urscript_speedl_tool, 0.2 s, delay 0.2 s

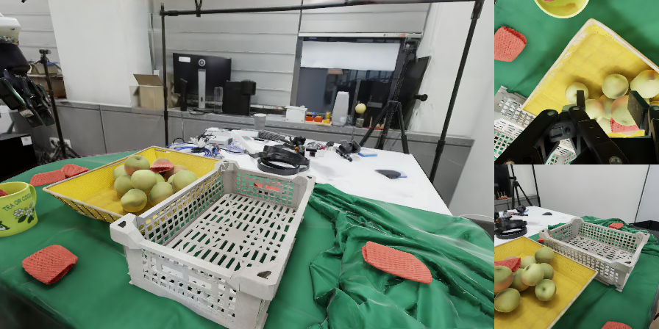R -471 122 561, 39 92 -3, -22 12 97, 48. Camera 357, 2 34 94, 100 -5 0

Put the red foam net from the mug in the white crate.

speedl(in_tool([0.109, -0.103, 0.026, 0.05, -0.14, 0.39]), a=5)
rq_move(140)
